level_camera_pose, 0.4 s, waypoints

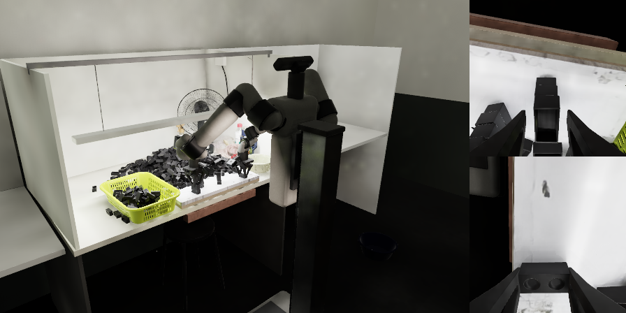R 43 733 1727, 0 100 0, -74 0 67, 41. L -187 701 1542, 2 100 0, -64 1 -77, 37. Camera 753, 0 34 94, 100 0 0
R511683682500600500426500567041 L453675636502600500436501423037

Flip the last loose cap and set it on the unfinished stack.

R512664677482592466437516576036 L454660637533593517452533419038
